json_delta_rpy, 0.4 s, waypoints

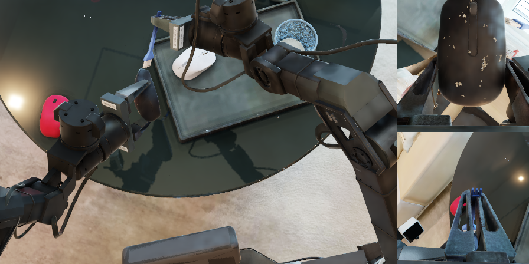R 492 -13 272, 56 73 -39, 40 -65 -64, 6. L 373 37 208, 55 -68 -49, 63 -5 78, 62. Camera 100 -3 1081, 22 -4 -97, -20 -98 0

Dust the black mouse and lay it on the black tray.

{"right": {"position": {"x": -35.7, "y": -29.8, "z": 11.1}, "rotation": {"roll": 6.2, "pitch": 9.4, "yaw": -10.7}, "grip": 0.00}, "left": {"position": {"x": -2.6, "y": 1.2, "z": -6.1}, "rotation": {"roll": -15.4, "pitch": 26.3, "yaw": 13.8}, "grip": 0.21}}
